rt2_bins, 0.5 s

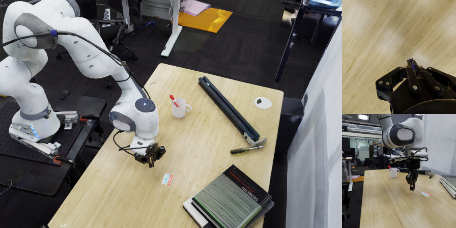R 520 -73 43, 1 0 -100, 86 50 1, 10. Camera 756 -743 1061, -15 69 -71, 98 21 0

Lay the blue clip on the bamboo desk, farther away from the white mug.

0 116 72 134 129 128 170 255
